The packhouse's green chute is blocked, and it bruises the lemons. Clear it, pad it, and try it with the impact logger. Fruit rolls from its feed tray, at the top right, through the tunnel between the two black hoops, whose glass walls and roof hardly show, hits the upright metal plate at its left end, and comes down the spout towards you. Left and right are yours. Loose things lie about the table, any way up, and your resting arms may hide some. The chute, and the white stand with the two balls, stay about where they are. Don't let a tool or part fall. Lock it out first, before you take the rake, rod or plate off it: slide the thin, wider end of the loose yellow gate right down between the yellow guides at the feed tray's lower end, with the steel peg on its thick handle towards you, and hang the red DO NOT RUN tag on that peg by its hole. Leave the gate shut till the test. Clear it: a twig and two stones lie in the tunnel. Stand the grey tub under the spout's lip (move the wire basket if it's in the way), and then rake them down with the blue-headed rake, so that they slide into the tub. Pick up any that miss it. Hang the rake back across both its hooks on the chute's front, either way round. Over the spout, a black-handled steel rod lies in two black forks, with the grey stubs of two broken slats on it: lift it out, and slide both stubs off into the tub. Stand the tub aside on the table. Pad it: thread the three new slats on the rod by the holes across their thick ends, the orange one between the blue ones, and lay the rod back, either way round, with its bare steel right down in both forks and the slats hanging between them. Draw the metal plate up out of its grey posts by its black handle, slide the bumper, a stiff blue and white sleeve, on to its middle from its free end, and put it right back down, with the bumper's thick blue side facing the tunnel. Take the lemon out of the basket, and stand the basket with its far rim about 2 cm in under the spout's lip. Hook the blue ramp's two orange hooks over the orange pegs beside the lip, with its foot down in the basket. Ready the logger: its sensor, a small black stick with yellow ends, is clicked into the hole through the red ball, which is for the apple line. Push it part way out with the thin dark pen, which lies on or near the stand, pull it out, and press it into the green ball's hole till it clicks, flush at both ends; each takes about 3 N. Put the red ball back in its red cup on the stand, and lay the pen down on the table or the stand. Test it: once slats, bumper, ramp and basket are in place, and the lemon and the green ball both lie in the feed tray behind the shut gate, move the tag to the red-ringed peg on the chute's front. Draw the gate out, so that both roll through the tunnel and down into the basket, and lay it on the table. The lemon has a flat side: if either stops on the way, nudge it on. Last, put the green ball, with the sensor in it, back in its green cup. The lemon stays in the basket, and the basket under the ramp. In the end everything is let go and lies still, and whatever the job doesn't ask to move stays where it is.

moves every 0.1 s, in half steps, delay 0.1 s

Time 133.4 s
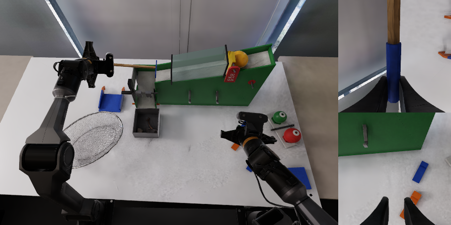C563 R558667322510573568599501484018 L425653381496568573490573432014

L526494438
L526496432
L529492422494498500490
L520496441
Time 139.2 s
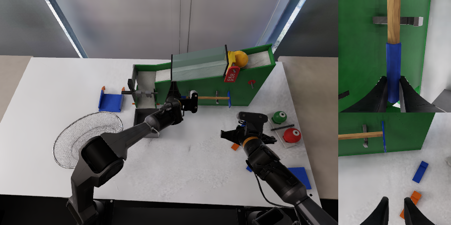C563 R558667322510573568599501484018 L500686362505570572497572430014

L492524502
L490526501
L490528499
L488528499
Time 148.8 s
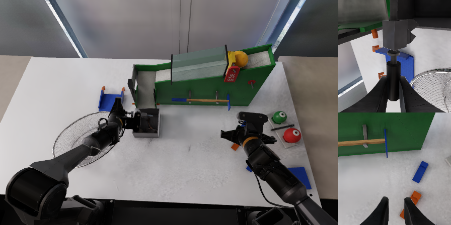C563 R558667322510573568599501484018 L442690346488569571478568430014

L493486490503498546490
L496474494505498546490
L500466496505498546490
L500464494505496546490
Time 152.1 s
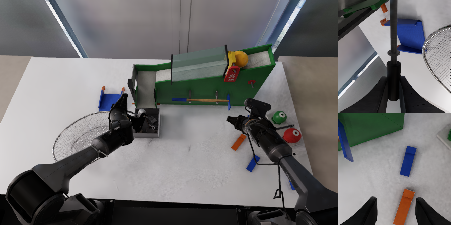C563 R571685335517588544590504457043 L441674343467562571460560430014

R536550538479522509500 L509490510
R536550536479522509500 L509490510
R525536523484514505500 L506492508
R521528519486512505500 L504496506
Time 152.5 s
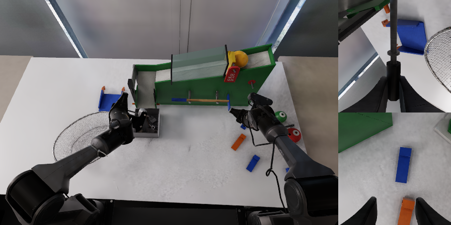C563 R576693341516593532585503447043 L442673344469562572461561431014

R519526517488512505500
R519526517488512505500
R519524513488510505500
R517520511490508503500
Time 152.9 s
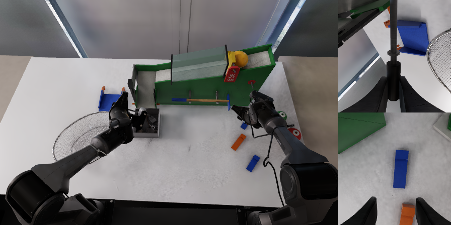C563 R578697343516595527582503443043 L442673345469561572461561431014

R515518509490508503500
R513518509492508502500
R513518509492508502500
R513518509492508502500
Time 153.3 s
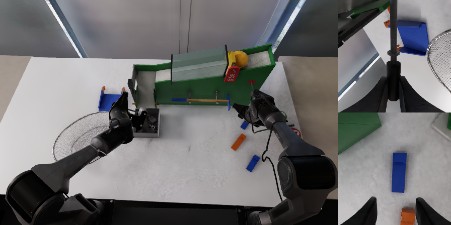C563 R580699345516596523580501440043 L442673345469561573461561431014

R510512505494506502500
R508508502494504502500
R506506500
R506504500
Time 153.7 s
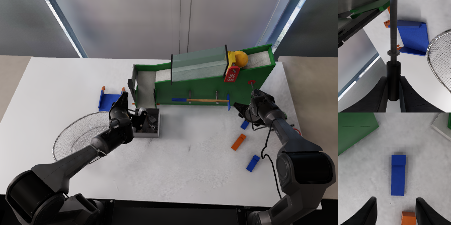C563 R580700346515596521579501439043 L442673345469561573461561431014

R506506500
R506504500
R504504498
hold
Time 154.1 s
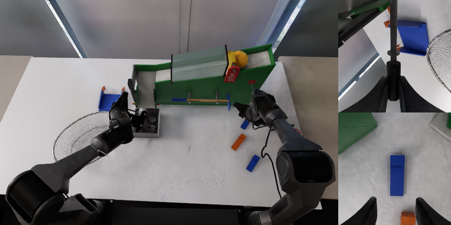C563 R581701346515597520579501438043 L442673345469561573461561431014

hold
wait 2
R506528508
R511552513
R511552515
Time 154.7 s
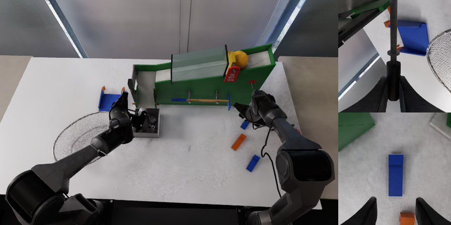C563 R582704346515597519578500438043 L442673345469561573461561431014

R509550513
R509546512
R509542510
R508536506
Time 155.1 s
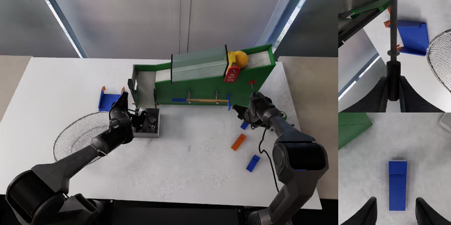C563 R583712348514597519578500438043 L442673345469561573461561431014

R506528504
R506522504
R506522502
R506522504
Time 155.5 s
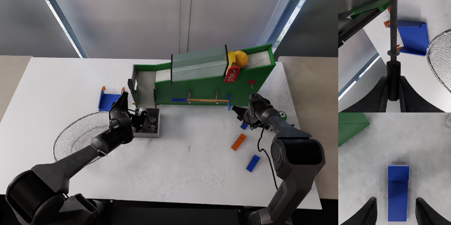C563 R584715349515597519579500438043 L442673345469561573461561431014

R504522504
R504522502
R504516502
R504510502
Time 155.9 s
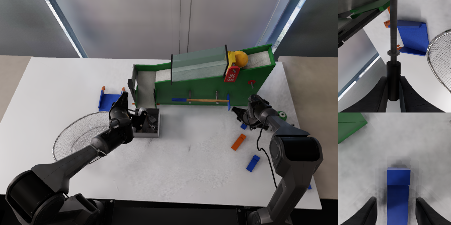C563 R584718350515597519579500439043 L442673345469561573461561431014

R502506500
hold
hold
R502502500504502500470
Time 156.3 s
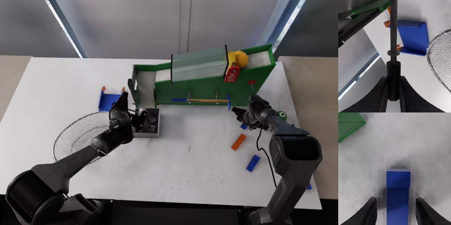C563 R584718350515597519579500438043 L442673345469561573461561431014

R502502498502502500470
R500502498502500500483
R500500498500500500491
R500500498500500500491
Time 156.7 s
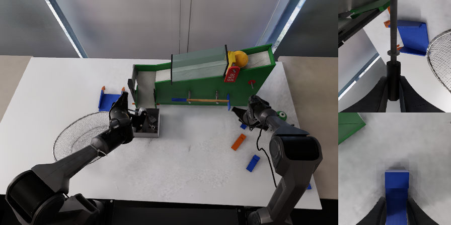C563 R584719350515597520578501438023 L442673345469561573461561431014

R500500498500500500491
hold
hold
hold
hold
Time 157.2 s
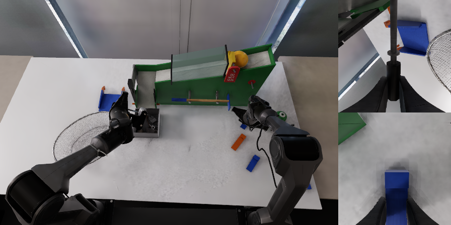C563 R584719350515597521578501438023 L442673345469561573461561431014

R500470496 L523496485497498486490
R500440496 L548492469492494470490
R500444498 L542490471494496474490
R512432499506498496490 L544488469494496474490
R524420505513496491490 L542486467492496474490
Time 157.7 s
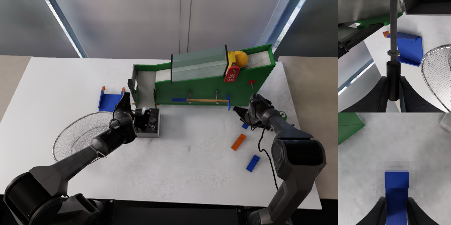C563 R585713348516597519578500437023 L448673341476568570472564428014

R530416506517496489490 L542486467492494472490
R540416498519494483490 L544486465492494470490
R546420493521494481490 L546486463492494470490
R550418493525494478490 L546486463492494470490
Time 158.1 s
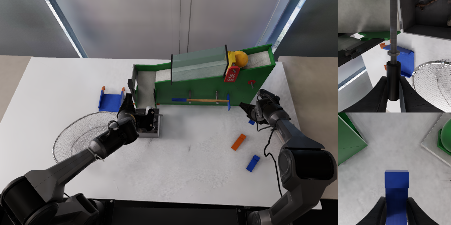C563 R591700348522593529580499440023 L455671337485574566486564425014

R550412495529492478490 L550484463492494468490
R546410493531490478490 L550484463492494466490
R540414494529490480490 L548486465492494468490
R532410496531486478490 L556484461492494462490
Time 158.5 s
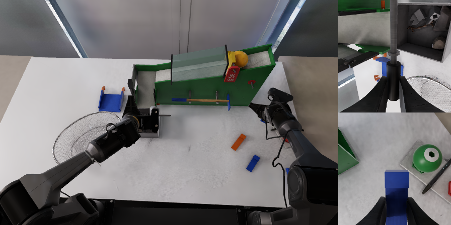C563 R598687345531585543583498444023 L463670331495579562500562421014

R526406496533480476490 L565482456489492457490
R514428499525484480490 L550482465494494466490
R502430504525478480490 L556482465494496464490
R492428506527474478490 L562480462494494460490
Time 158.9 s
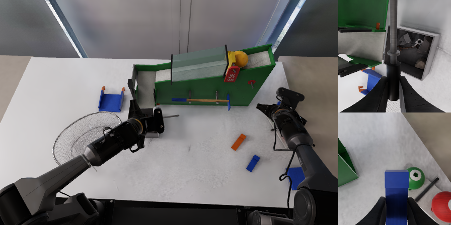C563 R601677344535575556587496451023 L470668326506581558514557419014

R481424511529466478490 L573476456491494452490
R471422516531460476490 L579474451489492449490
R455430521529456476490 L581474451489492449490
R445434523527456478490 L581474451489492449490
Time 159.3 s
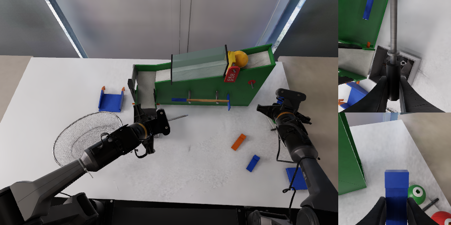C563 R597667345530562573594492468023 L482666319523581554532546417014

R439438524527456478490 L579474451491492448490
R433438522527454478490 L577474449491492448490
R427438518527456480490 L575478447489492449490
R425436515527454478490 L573480448487492451490
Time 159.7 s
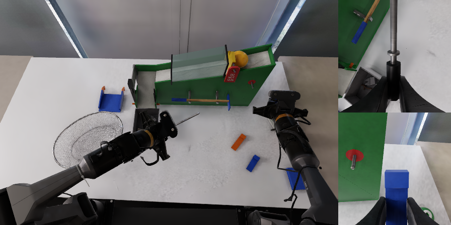C563 R588660348518550585598485488023 L494662312541575552547531417014

R424434509529456478490 L575482449487492451490
R422436505529456478490 L573482450487492451490
R420436499531456480490 L550486463492494464490
R420436495531458478490 L525490478497498482490
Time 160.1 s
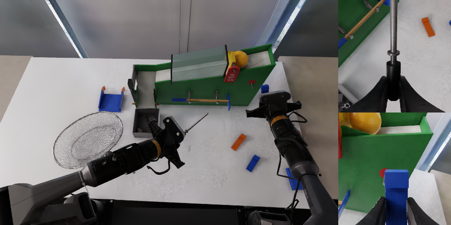C563 R576652348501537593596474509023 L506660305556567549558511419014

R419436489533458478490 L507494490502502494490
R419434485533458478490 L504496494
R421436479535460480490 L502498494
R418436473535460478490 L502498494
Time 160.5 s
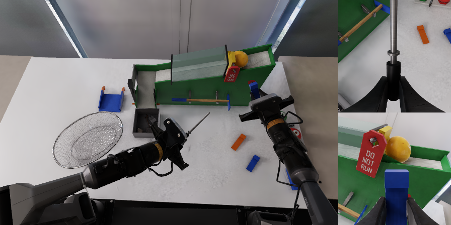C563 R564645345484524596589462525023 L507659304557566550559510420014

R420436467537462478490 L502498494
R422436463537462480490 L502498496
R423438457539462480490
R423440453539462482490
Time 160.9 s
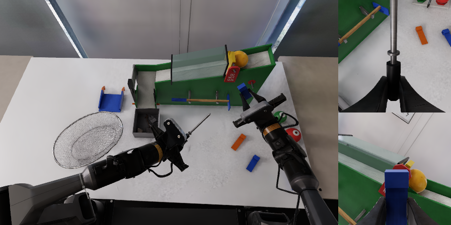C563 R552638339466510593578447534023 L507659304558565549558510419014

R425442446541464482490
R426442442541466484490
R447454457531476488490
R456460461527478490490
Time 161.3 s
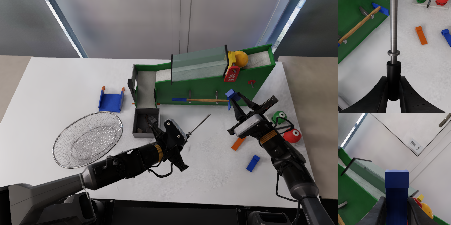C563 R542632331450497586566434536023 L507659303558565549558510419014

R462464460526480492490
R459466458526480492490
R466468466522484495490
R472480474516490497490
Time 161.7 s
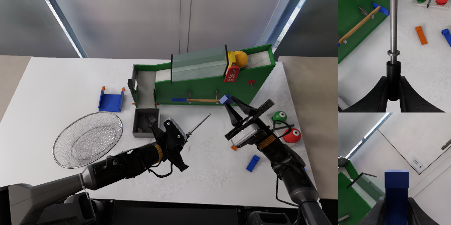C563 R536629325441491580559428535023 L507659303558565549558510419014

R477490481512494499490
R479496485508496500490
R483494487508498502490
R485492489508498504490
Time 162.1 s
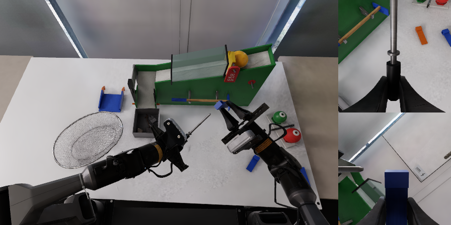C563 R533631322438490578557425535023 L507659303558565549558510419014

R487492491508500504490
R489492491506500504490
R492488494506500504490
R496486496506500504490
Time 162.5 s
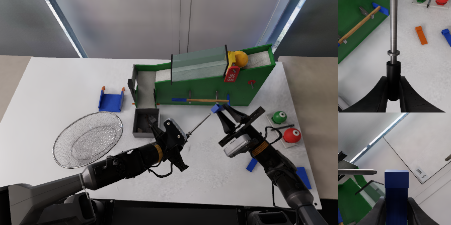C563 R531633321438489578557425535023 L507659303558565549558510419014

R498482498506500502490
R498482498
R498482498
R498482498
R498484498
R498484500
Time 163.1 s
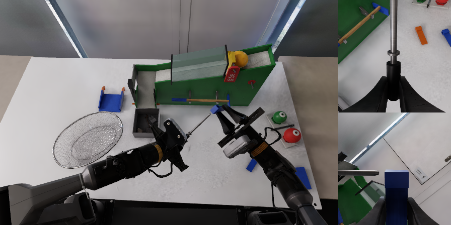C563 R531632321438489578557425534023 L507659303558565549558510419014

R500486500
R500490500
R500494500
hold
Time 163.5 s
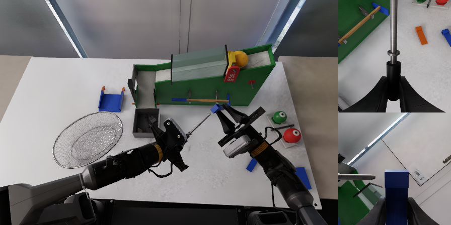C563 R531631321438487577557425533023 L507659303558565549558510419014

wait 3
R498504498
R496508496498500502490
R498508496
R500510498
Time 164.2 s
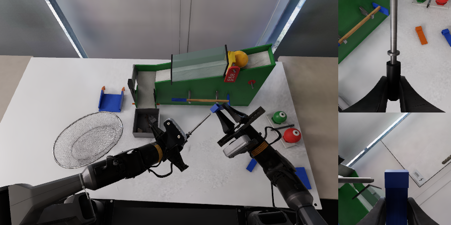C563 R530630321438486577558425533023 L507659303558565549558510419014

R498520498
R494526498
R494526498
R494526498
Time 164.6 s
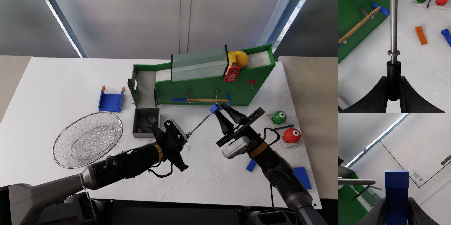C563 R530630320438485577558425532023 L507659303558565549558510419014

R492528498
R494528498494500500490
R494530498494500498490
R492532498492500498490
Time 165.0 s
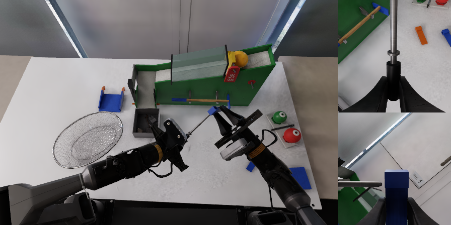C563 R529631319438484577558425532023 L507659303558565549558510419014

R494530500494500498490
R498528502494500498490
R498528504492500498490
R498528504492500498490
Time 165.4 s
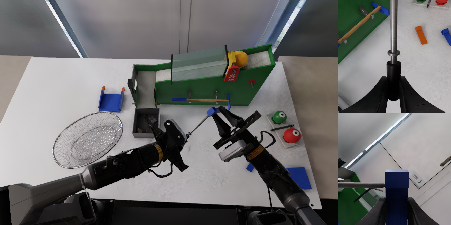C563 R528632319438484577559425531023 L507659303558565549557510419014

R498526504492500496490
R498526502492500496490
R498524502494500496490
R498522502494500496490
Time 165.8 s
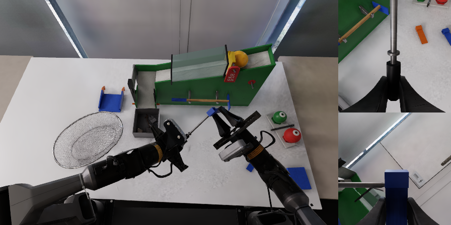C563 R528633319438484577559426532023 L506660303558565549557511419014

R498516502 L502494502
R500510500 L504494502
R500508500 L504494502
R500506500 L504494502
R500506500 L504494502
R500506500 L504494502
R500506500 L504494502
R500506500 L504494502
R500506500 L504494500
R500504500 L502494500
L502494500
L502494500
L502494500
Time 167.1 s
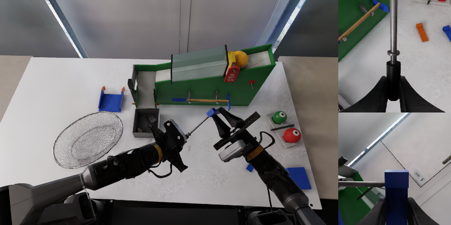C563 R528633319438485577559426533023 L506660303557566549557511419014

R508492504 L502494500
R514482507502502500490 L502494500
R519474509 L502494500
R519466511 L502494500
R517462509506500504490 L496506500
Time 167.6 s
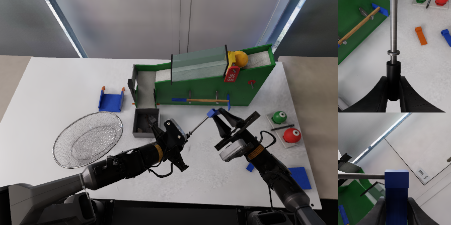C563 R529635319437490577556425536023 L507659303559564549557510419014

R517464509506502506490 L496506500
R516464507506504508490 L494508498
R514466507506504508490 L494508500
R515466509506506508490 L494508500
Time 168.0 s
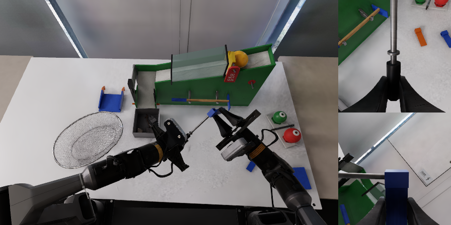C563 R529635319436491576555425537023 L507659304559564549557510419014

R515466509508506508490 L494506498
R512468507506504506490 L494506498
R510474503506504506490 L496506498
R504482500 L496508500
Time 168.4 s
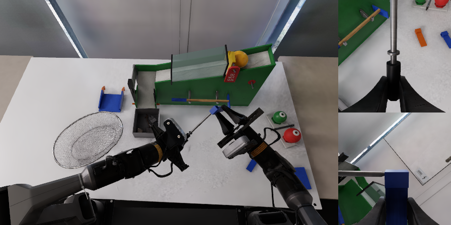C563 R531632321439489578557425534023 L507658304559563550557510419014

R496488494 L496510500
R494490494 L498510500
R494492492 L498510500
R494494494 L498508500
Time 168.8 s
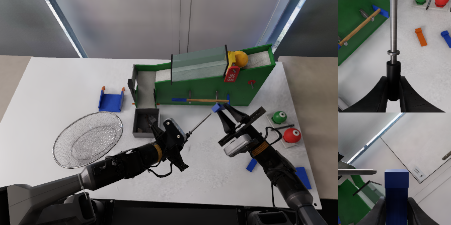C563 R532631322439488579559426533023 L507658304559564550557510419014

R494496494 L500506500
R496496496 L500506500
R496498496 L500506500
L500504500
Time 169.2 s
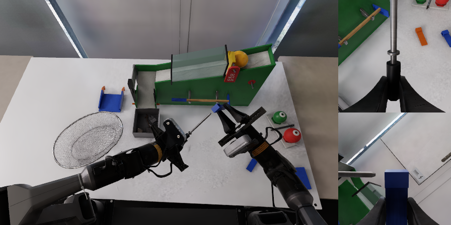C563 R531631321439487578558425533023 L507659304558564550557510419014

hold
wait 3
R498506500498500500490
R494512500496498500490
R494512500
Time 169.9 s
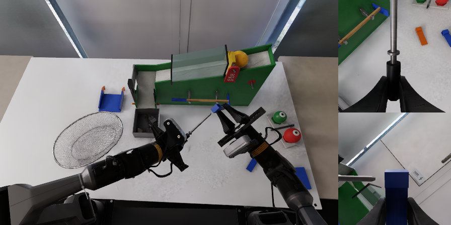C563 R530631321438486577558426533023 L507659304558564549557510419014

R498512500
R496516500
R494522498
R492524496
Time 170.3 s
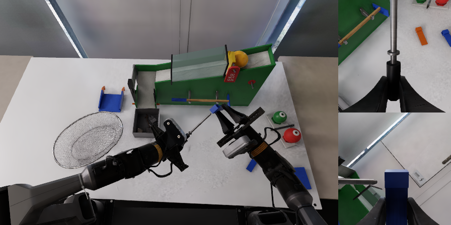C563 R530631320438486577558426534023 L507659304558564549557510419014

R492528496
R492528498
R492530498
R494526500
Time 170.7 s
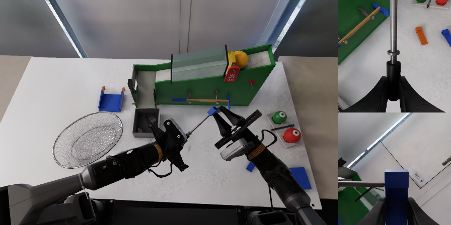C563 R528632319438485577559426533023 L507659304558565549557511419014

R496526502494502498490
R498526504494500496490
R498526504492500496490
R498526504492500496490
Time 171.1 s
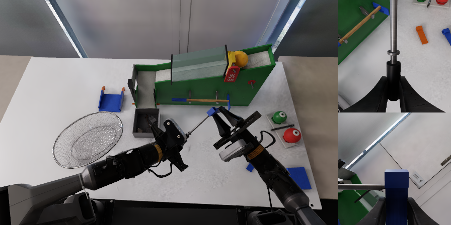C563 R528632319438484577559426532023 L507659304558565549557511419014

R498526504492500496490
R498524504494500496490
R498520502494500496490
R500514502 L502496500
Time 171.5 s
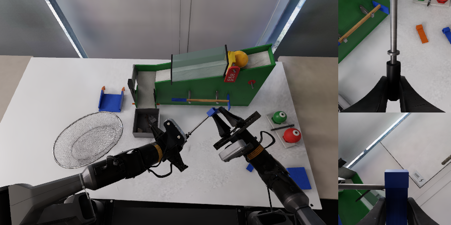C563 R528633319438485577559426532023 L506660303557565549557511419014

R500512500 L502494500
R500510500 L502494500
R500508500 L504494500
R500506502 L504492500
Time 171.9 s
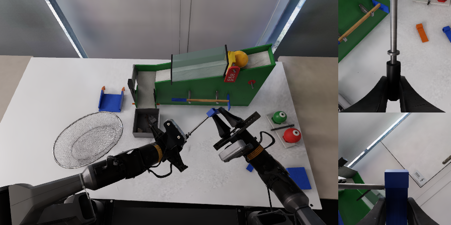C563 R528633319439486578559426533023 L506660303557566549557511419014

R500506500 L504492500
L504492500
L504494500
R508492504 L504494500
R514482507500502500490 L504494500
R519476509 L504492500
R519468511 L504492500
R514466507506500502490 L502494500
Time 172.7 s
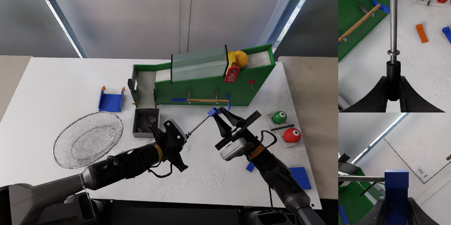C563 R529635320437491577557426537023 L507659303558565549557510419014

R510464505508500504490
R510466505508502506490 L496504500
R510468505508502506490 L496504500
R510468505508502506490 L496504500
